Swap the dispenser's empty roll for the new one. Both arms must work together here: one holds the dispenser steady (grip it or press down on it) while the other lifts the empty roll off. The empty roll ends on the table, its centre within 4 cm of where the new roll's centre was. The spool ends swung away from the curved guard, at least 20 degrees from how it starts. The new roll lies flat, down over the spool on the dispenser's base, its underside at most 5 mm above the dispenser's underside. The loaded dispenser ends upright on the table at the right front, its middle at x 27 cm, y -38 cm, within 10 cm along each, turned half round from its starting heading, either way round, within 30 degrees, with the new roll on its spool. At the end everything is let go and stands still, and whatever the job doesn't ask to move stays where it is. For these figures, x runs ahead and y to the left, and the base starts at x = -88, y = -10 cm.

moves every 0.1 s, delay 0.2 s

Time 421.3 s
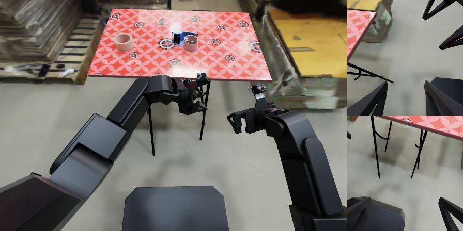C561 R561618317481577561595500530099e591603215 L530617329582557510512500401055e439595270

B519507500
B520507500
B520507500
B520507500
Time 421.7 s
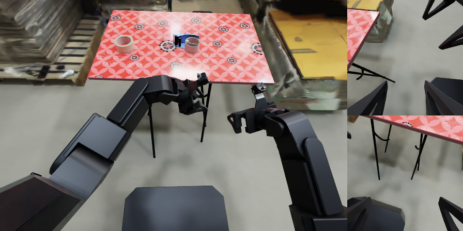C561 R561618317481577561595500530099e591603215 L530617329582557510512500401055e439595270

B520507500
B520507500
B520507500
B520507500
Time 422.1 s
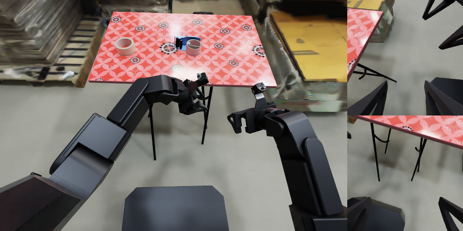C561 R561618317481577561595500530099e591603215 L530617329582557510512500401055e439595270

B520507500
B520507500
B520507500
B519507500
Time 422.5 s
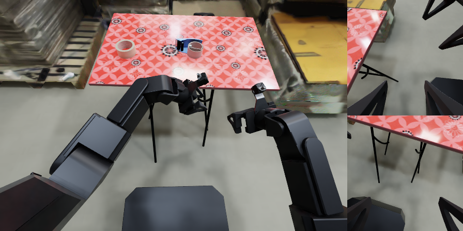C561 R561618317481577561595500530099e591603215 L530617329582557510512500401055e439595270

B519507500
B519507500
B520507500
B520507500
